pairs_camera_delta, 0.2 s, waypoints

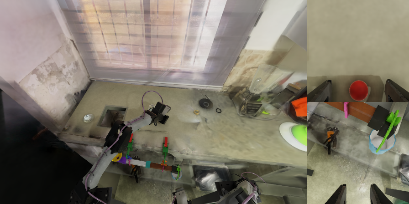R 138 545 757, -16 -4 99, 96 -23 15, 23. L 81 115 1021, 42 12 90, 77 49 -42, 50. Camera 875, 0 -64 -77

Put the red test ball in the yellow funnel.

R: position x=+0 y=+0 z=+0 rotation rx=+0.0 ry=+0.1 rz=+0.0 grip=+1 | L: position x=-1 y=+3 z=+2 rotation rx=-0.6 ry=-0.4 rz=+0.3 grip=-1
